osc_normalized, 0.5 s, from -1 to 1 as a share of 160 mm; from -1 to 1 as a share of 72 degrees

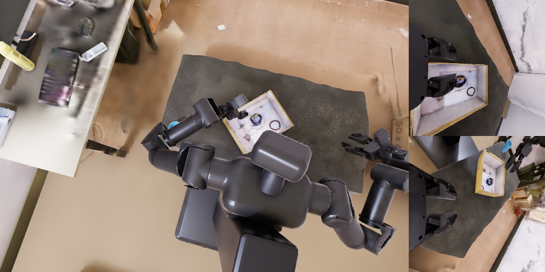R 325 -435 261, 35 44 -83, 78 -63 0, 34. L 386 92 161, 48 -47 -74, -71 -71 -1, 43. Camera -11 201 1403, 15 4 -99, 26 -97 0

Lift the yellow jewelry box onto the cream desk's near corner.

[0.000, 0.000, 0.000, 0.000, 0.000, 0.000, 0.16, 0.029, 0.014, -0.004, -0.004, 0.001, -0.001, -0.08]
